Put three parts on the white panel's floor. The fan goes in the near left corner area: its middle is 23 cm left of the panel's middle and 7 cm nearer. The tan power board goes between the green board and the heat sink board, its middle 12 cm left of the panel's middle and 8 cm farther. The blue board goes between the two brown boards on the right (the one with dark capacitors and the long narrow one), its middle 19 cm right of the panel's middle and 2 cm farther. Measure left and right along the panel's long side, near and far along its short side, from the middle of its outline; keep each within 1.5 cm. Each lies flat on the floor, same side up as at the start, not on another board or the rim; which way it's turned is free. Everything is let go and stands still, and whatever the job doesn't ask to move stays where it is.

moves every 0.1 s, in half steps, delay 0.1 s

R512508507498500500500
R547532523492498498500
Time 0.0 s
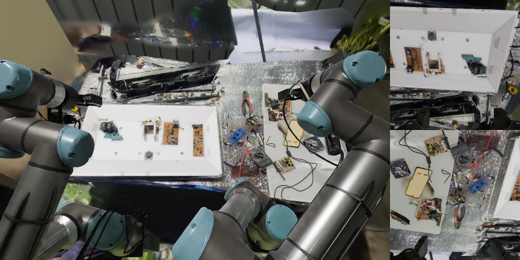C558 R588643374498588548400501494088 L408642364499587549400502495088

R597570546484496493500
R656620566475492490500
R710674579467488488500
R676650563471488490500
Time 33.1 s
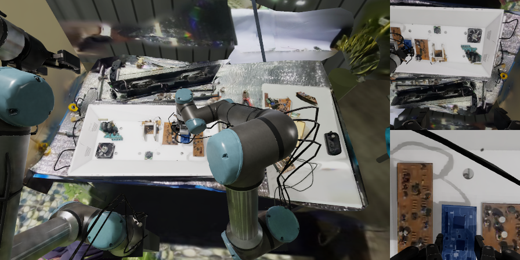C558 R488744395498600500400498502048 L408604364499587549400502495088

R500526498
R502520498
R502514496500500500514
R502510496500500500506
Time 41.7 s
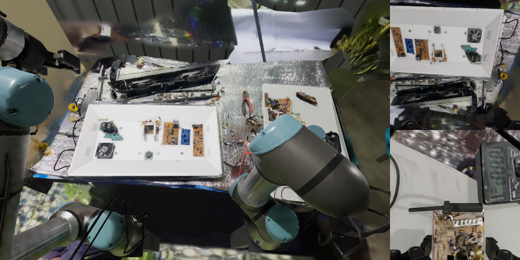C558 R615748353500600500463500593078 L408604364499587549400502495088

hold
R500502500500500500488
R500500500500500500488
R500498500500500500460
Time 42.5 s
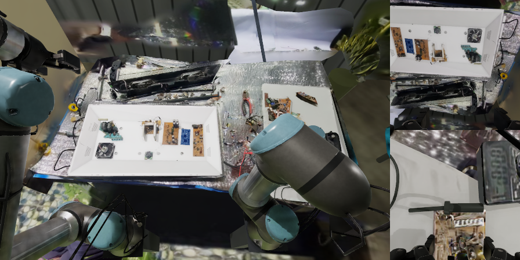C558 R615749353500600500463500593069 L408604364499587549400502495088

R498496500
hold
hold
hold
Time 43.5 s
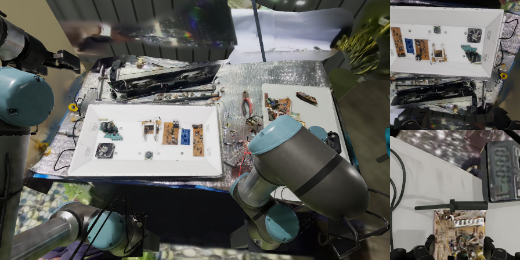C558 R617747351500600500463500593069 L408604364499587549400502495088

R508456495
R506432498
R504406504
R502388508
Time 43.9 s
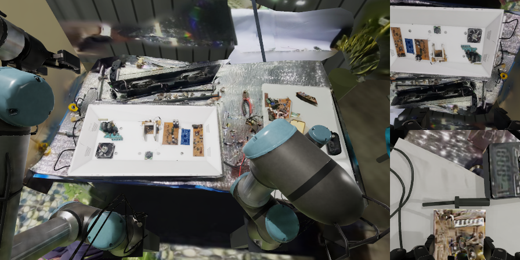C558 R618743350500600500463500593069 L408604364499587549400502495088

R500376528
R495368546
R495386550
R495404548
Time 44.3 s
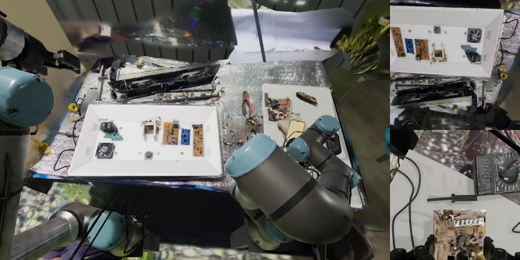C558 R618729353500600500463500593069 L408604364499587549400502495088

R496436534
R497460522
R499478512
R500488506
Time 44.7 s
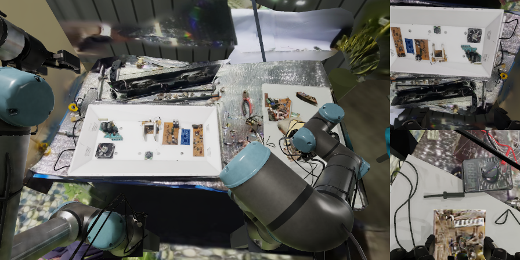C558 R617720358500600500463500593069 L408604364499587549400502495088

R502494504
hold
hold
hold
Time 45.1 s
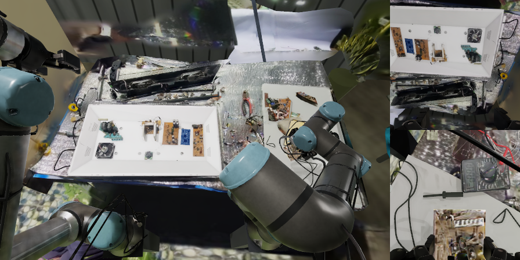C558 R617719358500600500463500593069 L408604364499587549400502495088

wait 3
R498498506
R495492524500494500490
R489482553500488500490
R476470591500480500490
R458460632500472500490
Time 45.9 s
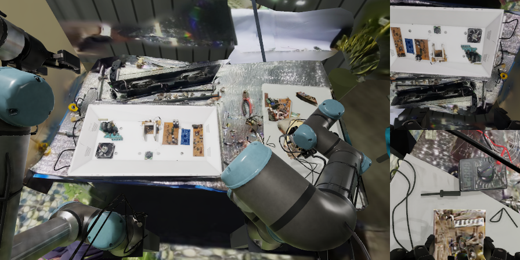C558 R617718361500600500461500592069 L408604364499587549400502495088

R433452672500464500490
R401448710500458500490
R359450740500452500490
R378464691500462500490
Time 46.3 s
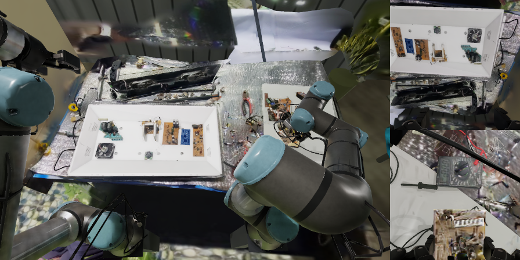C558 R610713380500600500449500586069 L408604364499587549400502495088

R335470704502456500490
R284478715502452500490
R317484671502462502490
R258490684500456502490
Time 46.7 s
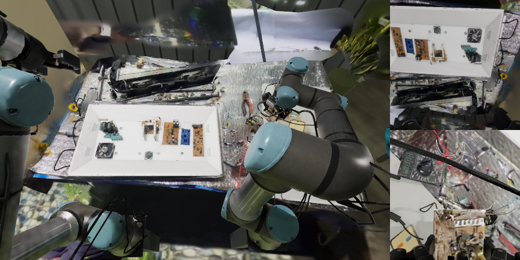C558 R592708406500600501434500575069 L408604364499587549400502495088

R312496629500468502490
R245504639500460500490
R300506600500468500490
R223516607500460500490
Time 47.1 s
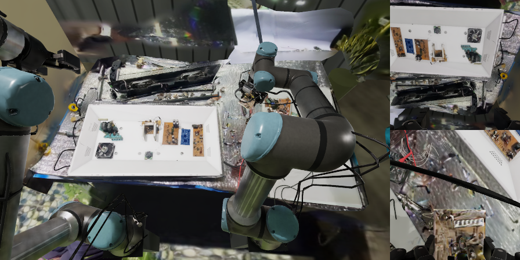C558 R566708425499600501423499563069 L408604364499587549400502495088

R283514577500470500490
R203524574500460500490
R267520550500470500490
R189534537500462500490
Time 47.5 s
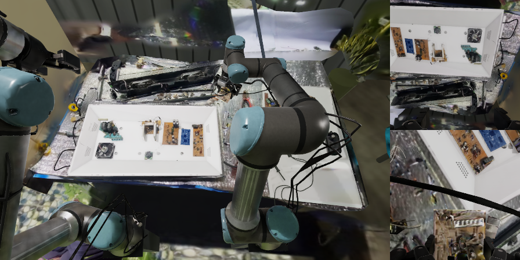C558 R536709436499600501414499551069 L408604364499587549400502495088

R258528519500470500490
R185542499500462502490
R258534491500472500490
R194548463500464502490
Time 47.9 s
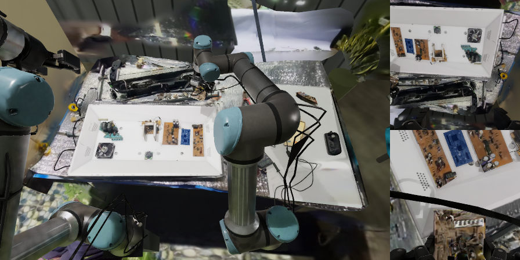C558 R503713440499600501408499538069 L408604364499587549400502495088

R266538464500474500490
R210550432500468500490
R279540440500476500490
R237550410500470500490
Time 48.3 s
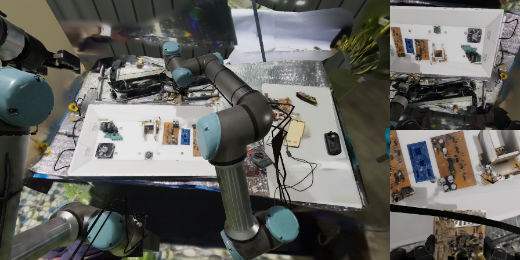C558 R471718436498600501404498526069 L408604364499587549400502495088

R302540426500476500490
R270548398500472500490
R259554377500470500490
R308544396500478500490
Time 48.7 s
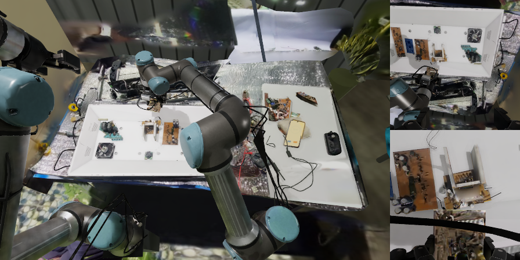C558 R443723426498600501401498515069 L408604364499587549400502495088

R313546386500478500490
R342542394498480500490
R373534410498484500490
R414524437498488500490
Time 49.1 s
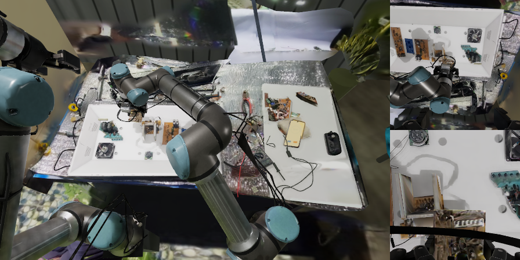C558 R420729413498600500400498506069 L408604364499587549400502495088

R448516461500494500490
R473508478
R487504489
R494502496
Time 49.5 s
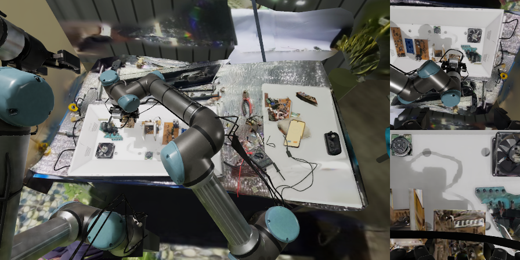C558 R412731407498600500400498502069 L408604364499587549400502495088

hold
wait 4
R500512500
R500524498
R500526498
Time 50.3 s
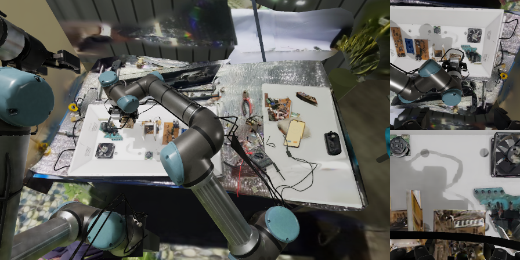C558 R411732406498600500400498502069 L408604364499587549400502495088

R500536498
R498540496
R498536498
R500538498
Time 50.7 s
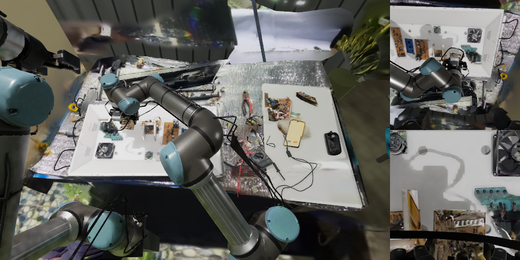C558 R411735406498600500400498502069 L408604364499587549400502495088

R500542498
R500542498
R500544498
R500546498
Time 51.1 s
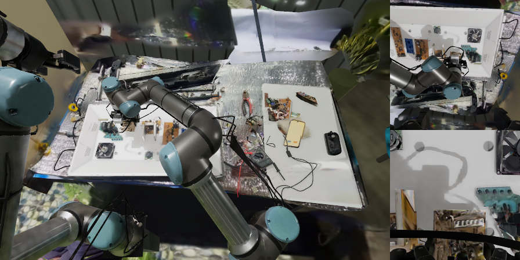C558 R411740406498600500400498502069 L408604364499587549400502495088

R500544498
R502540498
R502536498
R502528498
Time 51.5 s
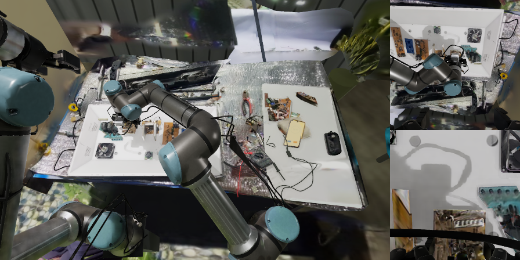C558 R410745406498600500400498502069 L408604364499587549400502495088

R502522498
R500514500498500500514
R500508500498500500510
R500506500498500500510
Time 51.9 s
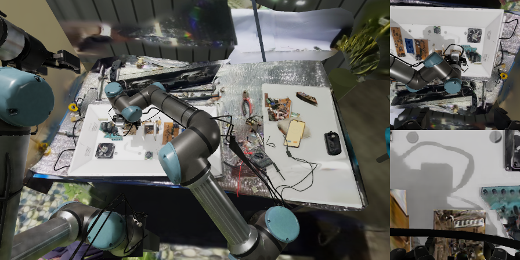C558 R411748406498600500400498502069 L408604364499587549400502495088

R500502500500500500510
R502500500500500500507
hold
hold
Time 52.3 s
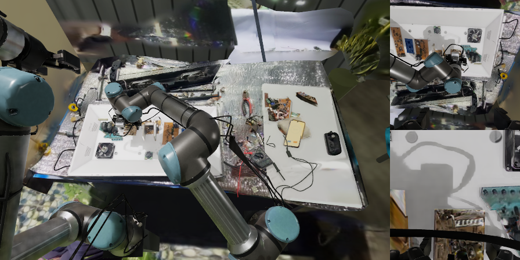C558 R410748406498600500400498502079 L408604364499587549400502495088

hold
hold
hold
hold
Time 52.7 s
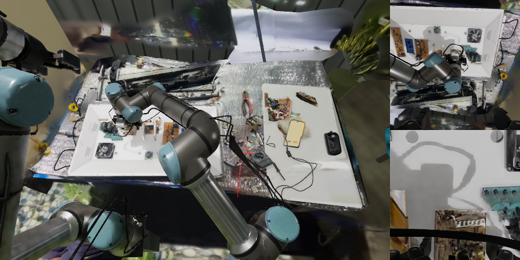C558 R411748406498600500400498502079 L408604364499587549400502495088

hold
R498490500
R498482500
R498458500
R498432500
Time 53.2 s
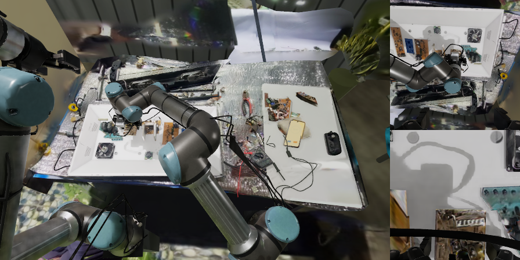C558 R411747406498600500400498502079 L408604364499587549400502495088

R498406500
R498388500
R498378500500500500508
R498372500500500500508
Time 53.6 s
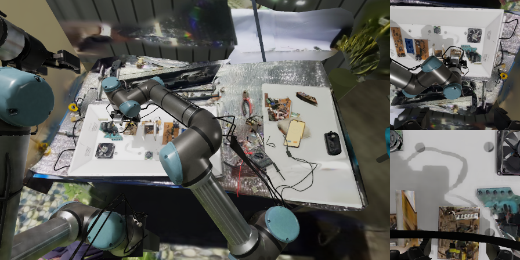C558 R411737406498600500400498502079 L408604364499587549400502495088

R500388500500500500508
R500408500500500500508
R500438500
R500462500
